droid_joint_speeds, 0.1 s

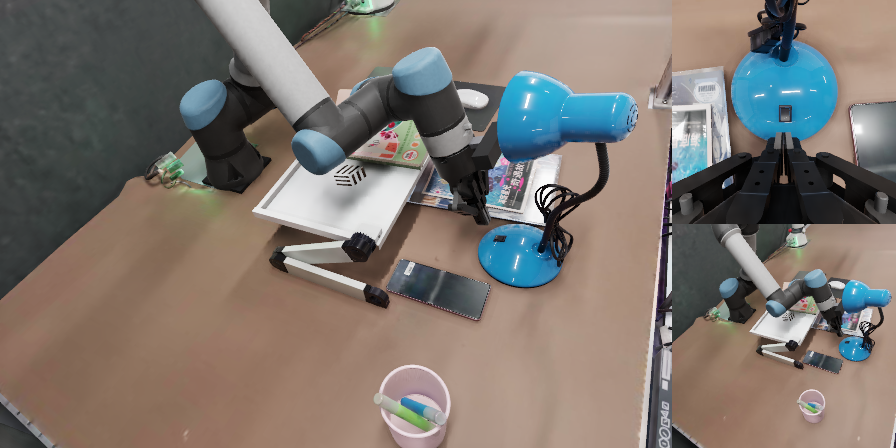R joints -197 -66 113 -159 -85 -12, 642 -30 78, 38 -2 -93, -7 -100 0, 1. Camera 746 -544 634, -45 53 -72, 86 47 -19

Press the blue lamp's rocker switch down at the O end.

[0.00, 0.08, -0.04, -0.04, 0.00, 0.00, 1.00]
